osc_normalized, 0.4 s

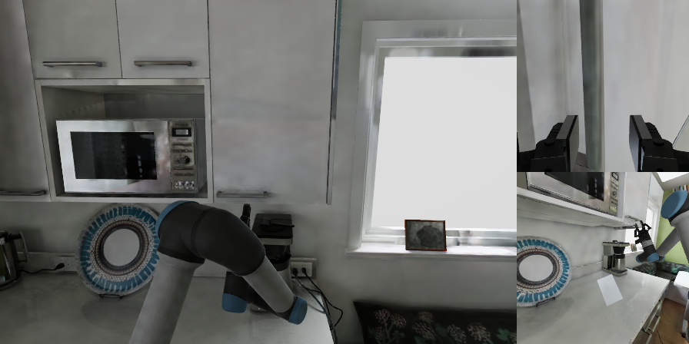R 494 -143 493, 49 -13 86, -87 4 50, 32. Camera -419 -169 803, 98 -1 -19, -1 -100 0

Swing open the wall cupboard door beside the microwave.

[0.151, -0.034, 0.222, 0.000, 0.000, 0.000, 0.26]
